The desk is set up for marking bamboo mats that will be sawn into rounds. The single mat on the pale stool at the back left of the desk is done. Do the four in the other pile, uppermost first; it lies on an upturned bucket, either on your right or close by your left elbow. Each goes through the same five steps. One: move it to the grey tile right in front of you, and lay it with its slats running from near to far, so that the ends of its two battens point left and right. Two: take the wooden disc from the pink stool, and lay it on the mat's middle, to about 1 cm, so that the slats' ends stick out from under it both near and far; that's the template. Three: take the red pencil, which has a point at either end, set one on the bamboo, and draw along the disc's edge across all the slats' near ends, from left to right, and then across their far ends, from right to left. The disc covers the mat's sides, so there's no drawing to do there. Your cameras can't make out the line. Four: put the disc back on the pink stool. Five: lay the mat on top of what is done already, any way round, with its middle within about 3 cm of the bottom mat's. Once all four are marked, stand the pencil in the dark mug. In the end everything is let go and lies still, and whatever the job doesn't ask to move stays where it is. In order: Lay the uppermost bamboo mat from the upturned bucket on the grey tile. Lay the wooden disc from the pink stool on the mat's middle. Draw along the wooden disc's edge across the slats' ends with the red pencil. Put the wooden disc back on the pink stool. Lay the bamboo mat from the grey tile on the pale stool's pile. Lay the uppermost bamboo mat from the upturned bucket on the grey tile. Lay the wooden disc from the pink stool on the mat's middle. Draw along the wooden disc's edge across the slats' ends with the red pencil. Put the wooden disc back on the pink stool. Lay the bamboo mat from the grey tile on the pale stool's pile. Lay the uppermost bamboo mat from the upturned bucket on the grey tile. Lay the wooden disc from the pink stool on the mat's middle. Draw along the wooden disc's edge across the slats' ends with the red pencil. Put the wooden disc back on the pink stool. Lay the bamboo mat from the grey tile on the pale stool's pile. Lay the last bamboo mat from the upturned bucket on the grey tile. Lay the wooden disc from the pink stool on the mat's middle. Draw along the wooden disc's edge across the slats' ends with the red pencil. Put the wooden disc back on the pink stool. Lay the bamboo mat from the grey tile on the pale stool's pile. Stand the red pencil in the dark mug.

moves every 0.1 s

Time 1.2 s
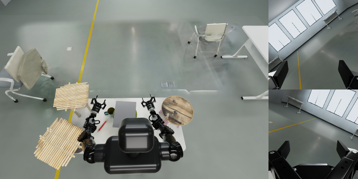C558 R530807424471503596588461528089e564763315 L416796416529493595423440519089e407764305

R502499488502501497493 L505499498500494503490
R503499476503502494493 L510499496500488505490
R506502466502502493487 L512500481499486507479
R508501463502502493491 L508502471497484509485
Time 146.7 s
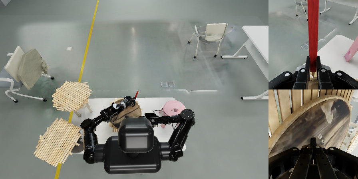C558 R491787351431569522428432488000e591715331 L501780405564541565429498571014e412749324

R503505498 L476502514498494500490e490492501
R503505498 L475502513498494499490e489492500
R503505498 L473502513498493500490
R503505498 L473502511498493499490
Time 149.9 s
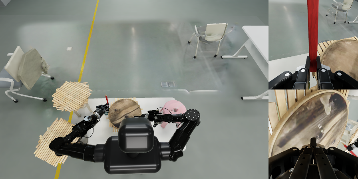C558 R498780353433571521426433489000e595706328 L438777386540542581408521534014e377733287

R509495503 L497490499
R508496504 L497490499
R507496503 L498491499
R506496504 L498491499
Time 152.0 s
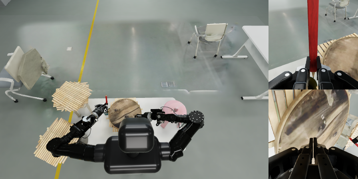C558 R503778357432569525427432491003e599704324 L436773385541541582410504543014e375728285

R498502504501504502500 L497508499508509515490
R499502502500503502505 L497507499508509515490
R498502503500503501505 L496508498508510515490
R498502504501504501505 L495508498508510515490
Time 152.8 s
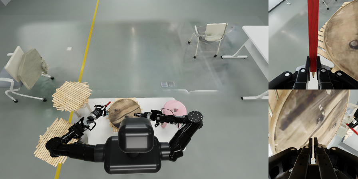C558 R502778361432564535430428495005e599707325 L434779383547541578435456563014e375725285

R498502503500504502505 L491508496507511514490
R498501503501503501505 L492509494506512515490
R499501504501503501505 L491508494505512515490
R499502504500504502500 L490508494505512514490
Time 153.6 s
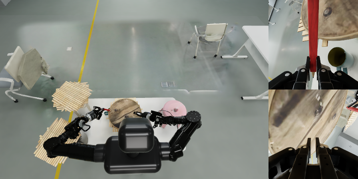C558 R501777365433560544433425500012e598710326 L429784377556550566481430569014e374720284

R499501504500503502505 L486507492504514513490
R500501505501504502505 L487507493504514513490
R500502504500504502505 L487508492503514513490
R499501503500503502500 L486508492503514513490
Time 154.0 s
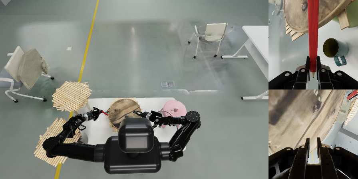C558 R501777367433557548436423502017e597712326 L424788372560559555513426566014e374719284

R499501503500504502500 L486509492503515513490
R500501504501504502500 L487511493503515514490
R500501503500503503505 L489513494503514513490
R501501503500503503505 L491514493502514513490
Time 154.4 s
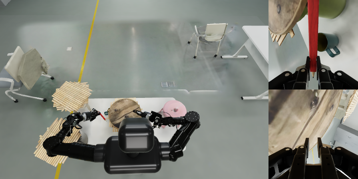C558 R501776369433554551439421504020e597714326 L420793368558569544541429557014e374719286

R502501505500504502505 L492517494502514513490
R502501505500504502500e503512497 L494518496503514513490
R502501504500504503500e503514496 L496520497503515512490
R504505502499504502500 L497521497503515512490
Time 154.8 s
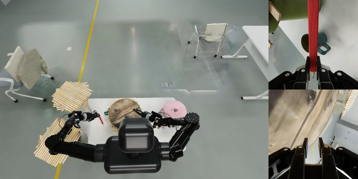C558 R501776370434551555442419506024e598717325 L417801366552578535565437543014e375722288

R504502504500504502505 L498523499503514512490
R503500505500504503505 L500524499503515512490
R503501504500504503505 L501526500503515512490
R504501504500504502500 L501527501503515511490
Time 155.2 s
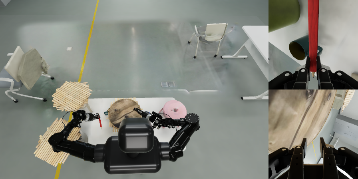C558 R502776372435549559445417508029e598718325 L416810365544585528581448527014e376726292

R504501503500504502500e504513494 L502528501503515511490
R504500503500503503500e505514492 L502528501503515512490
R506505501498503503500 L503528502503515512490
R506502503499504503500 L502529503503515511490
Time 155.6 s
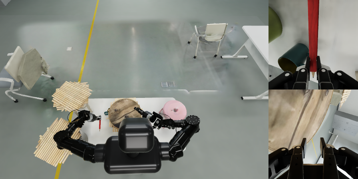C558 R504775374436545562449414510030e600722322 L416823364533592522594466503014e380732298

R506501503500504503500 L502529503503515511490
R507501503500504503500 L502530503503515512490
R507501503499503502500e506511490 L503529503502516512490
R507501502499503503500e506512489 L504529503502516511490
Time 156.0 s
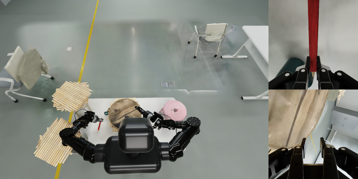C558 R505773375436542565453412511030e601725320 L415835364522596518597481483014e384737303

R509505500499504503500 L504529504503515511490
R509504501499504503500 L503529503503515511490
R505502500 L504518503502509506490
R505502500 L504515503501505503490
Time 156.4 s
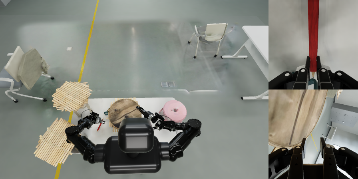C558 R508774376437540567457411513030e603727317 L415846365511598518593496464014e390742309

R505502500500502501500e504510491 L501517502501504503490
R505502500500502502500e504512489 L501518501501504503490
R504507497 L502514500501503502490
R504504499499501502500 L501512499
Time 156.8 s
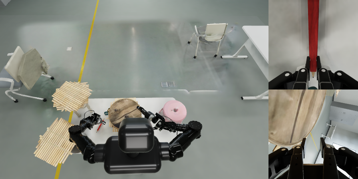C558 R509774376437538568460410513030e604730315 L415851365509598519592500460014e393745311

R505502500 L501511499
R505504499500502501500 L500510499
R504502500e502510491 L501509498
R503503499e502511491 L500506499
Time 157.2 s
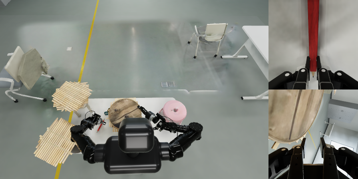C558 R511773377438536570461409512030e605731313 L416854366509598519592500460014e395747311

R504506497498502502500 L500504498499500500520
R506505497499502504500 L500502498499500500520
R505503499500502503500 L500501499500500500516
R504505499
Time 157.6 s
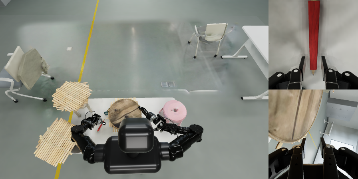C558 R512774376438534571465407513030e606733310 L416855365509598519592499460032e395748311

R501503500
R501502499
R500502499
R501502499
R501502500
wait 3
R503502499500500501500
R506503499501501502500
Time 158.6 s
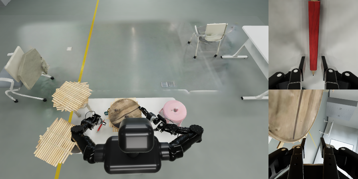C558 R513775376438533571466407514030e607734309 L416855365509598519592499460032e395748311

R508504499501502503500
R508503499501502503500
R509503499501502503500 L499489498
R509503499501502503500e503509485 L499478495
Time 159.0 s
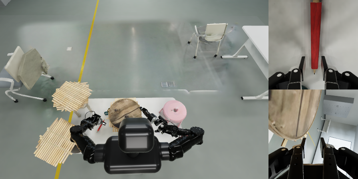C558 R516775375438529573471405512030e608735306 L416853364509598519591499460032e393746310

R508504499501501503500e503510484 L500474488502497495500
R507508497501501503500 L503475483503494490500
R506506498502500503500 L503480473502491487500
R506505498501500503500 L505482470503490485500
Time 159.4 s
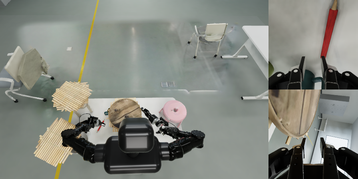C558 R518777374437525574475404511030e609738301 L420842358523594525594486467032e384739301

R507505498501500503500 L505484468503490486500
R507505499502500503500 L506484467502490486500
R507506499502500503500 L507483468502490486500
R506506499501499503500 L507483468502489486500
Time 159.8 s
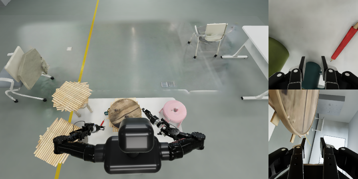C558 R520780374436520574479403509030e610739298 L424834347538586535592468480032e377733289

R505506499501499503500 L508483469502490486500
R505505499502499503500e500506492 L508483469502490487500
R504505499502498503500e499507492 L508482470502490487500
R503507498501498504500 L510481469502491487500
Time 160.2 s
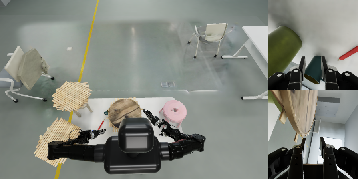C558 R522782373433515572484402506030e610740296 L429826337548575546586451490032e375727281

R503506499501499504500 L511482470501491487500
R502505499501499504500 L512482470500491486500
R502504499502498503500 L513481472501491486500
R502505499502498503500 L514481473501491487500
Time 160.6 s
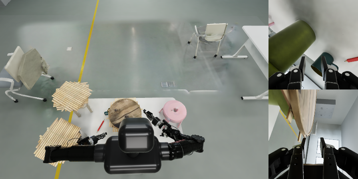C558 R523784373431511571489401504030e609742295 L435816328555562556576435498032e374724275

R501505499501498504500 L517480475500491487500
R500506498501498504500 L519479477500491486500
R500505499501498504500e495511492 L521479481500492485500
R500506498501498503500e495512491 L522479483499492484500e502506483
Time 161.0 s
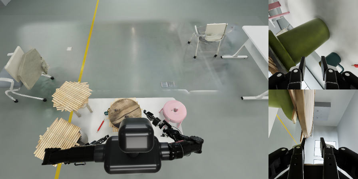C558 R523786372428506569494400502030e607745293 L442807321559549564561421504032e374724271

R500507498501499504500 L524477487499492483500e503508481
R500506498501498504500 L525479485498492483500
R499505499501498504500 L524479491499492483500
R499505499501498503500e493512492 L521480496499493484500
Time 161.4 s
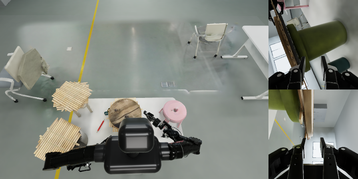C558 R523788372426501567499400500030e606748292 L451797318562535570540409510032e375728265

R499503499e493512489 L515487498499495489500
R500503499 L512489501500496490500e506510480
L511489503500496489500e508510477
L509493498498496489500
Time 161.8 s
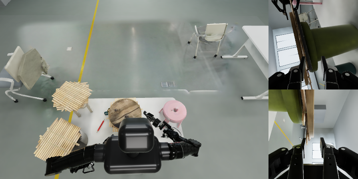C558 R523789371426500567500400500030e604751289 L456792319562525574525404511032e377732259

Re496507492 L508495500499496492500
Re495508490 L506495503500497494500
R499502498 L505495504501498494500e507507485
L504496504501498494500e508507483
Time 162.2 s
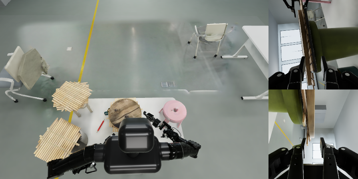C558 R523789371425501567500400501030e604752287 L458789320562519576517402510032e379734256

R501498502 L504499501499497494500
R501499502 L504497503499498494500
Re494508489 L503498503500499496500
Re495508489 L501499502e504503492
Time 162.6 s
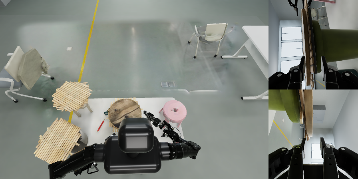C558 R523788372425500566499400499030e603754286 L459789321561516578510401512032e381737253

R499503498 Le504501492
L500502498
R502498502
R502498502
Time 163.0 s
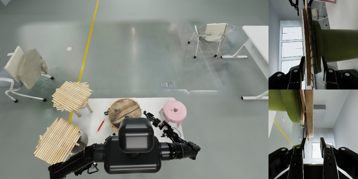C558 R523789371426500567500400500030e602754285 L459789321561515578510401512032e382737251

hold
hold
hold
hold
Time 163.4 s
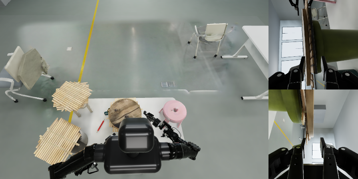C558 R523789371426500567500400500030e602755284 L459789321561515578510401512032e382737251

hold
R494500499
R488500499
R486500499
R486499500
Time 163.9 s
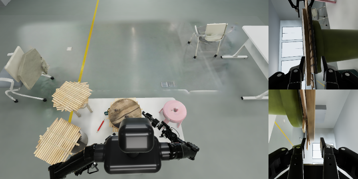C558 R519789371426501567500400501030e601756284 L459789321561515578510401512032e382737251

R491498501500500501470e493507497
R496498501501500501470e495505496
R500500500500500501482
R500500500500500500491
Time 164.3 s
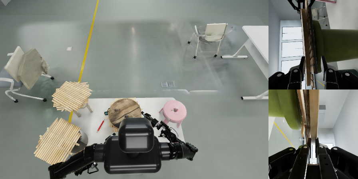C558 R517789371426500567500400500010e599758284 L459789321561515578510401512032e382737251

R500499500500500500491
R500499500500500500491
R506499500
R512499500
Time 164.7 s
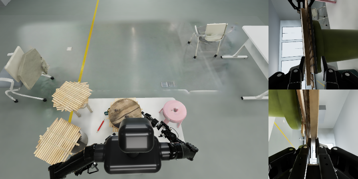C558 R518789371425500566500400500010e600757284 L459789321561515578510401512032e382737251

R515500501
R515500501
R509500501500501500517e500500494
R504500501500500500517e498503494
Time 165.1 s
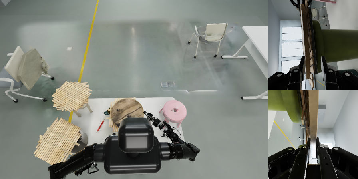C558 R523789371426500567500400500011e601756283 L459789321561515578510401512032e382737251

R499500499500500500514
hold
hold
hold
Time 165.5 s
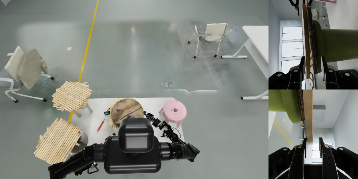C558 R523789371426500567500400500025e601756282 L459789321561515578510401512032e382737251

hold
R496501500
R492501500
R489500499
R488499500
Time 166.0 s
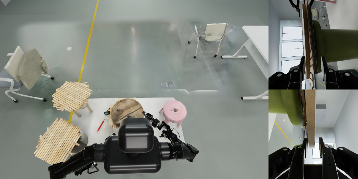C558 R520789371426500567500400500025e599758282 L459789321561515578510401512032e382737251

R492498500500499501475
R496498500500499501475
R499498500500500500485
R499498500501500500490
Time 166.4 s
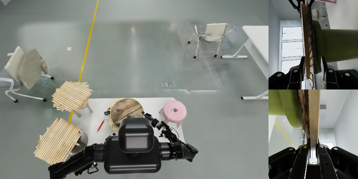C558 R519789371426500567500400501011e599758282 L459789321561515578510401512032e382737251

R499498500501500500490
R499498500500500500490
R499490500
R500481500
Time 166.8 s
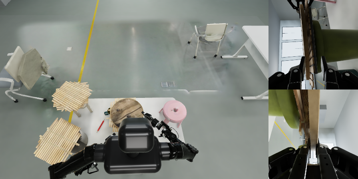C558 R518787371426501567500400501011e599758282 L459789321561515578510401512032e382737251

R501477500e505495493
R501477500e504496494
R500486499
R500494499
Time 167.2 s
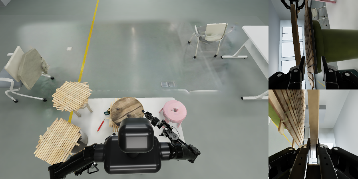C558 R519781371426501567500400501011e601756280 L459789321561515578510401512032e382737251

hold
hold
R500498500
R500498500
R500498500
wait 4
R512500499501503502490
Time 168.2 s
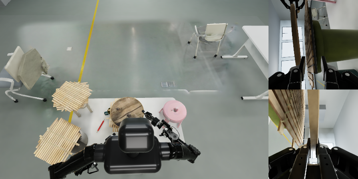C558 R519780371426500567501400500011e601756279 L459789321561515578510401512032e382737251

R524500497501507503490
R533504495499510502490
R535505493499510501490
R536504493499511501490
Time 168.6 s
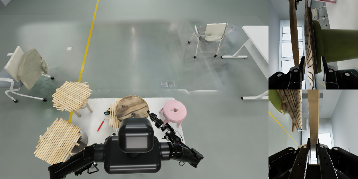C558 R532780370436497577504400499011e603753272 L459789321561515578510401512032e382737251

R536504493499511501490
R536503492499510501490e498495474
R536504492499510500490e496496473
R534505491499511500490
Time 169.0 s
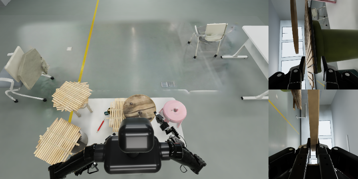C558 R548781368449497586504400498011e603750263 L459789321561515578510401512032e382737251

R534504491499511500490
R535503492499511500490
R535504492499510500490e492497478
R535503492499510500490e488500477
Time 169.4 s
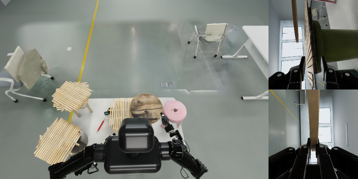C558 R563780365462496593503400497011e602747255 L459789321561515578510401512032e382737251

R535505491499511501490
R534506490499511501490
R535504491499511500490
R535504491499511500490e484503481
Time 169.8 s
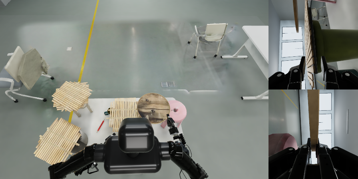C558 R577781362477496597503400497011e599746249 L459789321561515578510401512032e382737251

R536504491499510500490e480506481
R535507490499511502490
R534507491499511501490
R535505492500510500490
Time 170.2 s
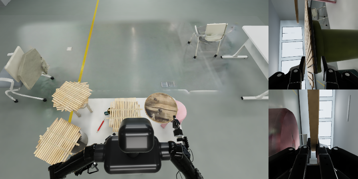C558 R592782359492497600503400497011e594748243 L459789321561515578510401512032e382737251

R536506493500510500490e483509492
R535507493499510500490e479512492
R534509492499511501490
R534509492499510501490
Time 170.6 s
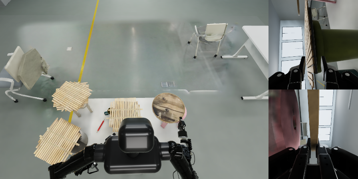C558 R607785356506497600502400497011e589751241 L459789321561515578510401512032e382737251

R535508493499510500490
R535507494499510499490e488511501
R535507495498509499490e486513502
R525516496498507500490
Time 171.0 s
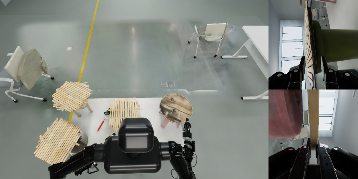C558 R622788354519499598500400499011e586754242 L459789321561515578510401512032e382737251

R515523498499505500490
R505522500
R501517501
R498510502500499501522e491510506
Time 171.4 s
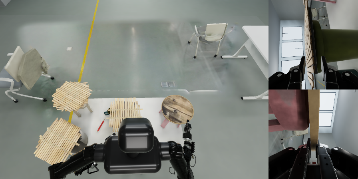C558 R624794353522499598499400499012e584757245 L459789321561515578510401512032e382737251

R498507501499499501522e491507503
R499504500499500501518
R499505500
R499504500
